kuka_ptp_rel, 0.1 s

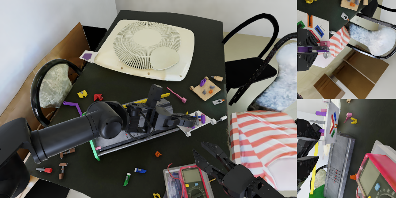R joints -33 -95 83 -163 125 -3 52, 310 -125 172, 83 40 -38, -47 88 -11, 35. L joints -86 38 -101 -100 104 19 -15, 424 -132 167, 2 -91 -42, -83 -25 51, 11. Camera 142 78 750, 57 -8 -82, -13 -99 0

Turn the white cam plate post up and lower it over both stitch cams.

R: PTP_REL {A1 -1.68, A2 -0.89, A3 -2.46, A4 -0.44, A5 -3.04, A6 -2.95, A7 -2.81}
R: GRIP(36.4)
L: PTP_REL {A1 -0.93, A2 2.62, A3 -0.17, A4 -1.59, A5 -1.59, A6 0.07, A7 0.04}
L: GRIP(0.0)
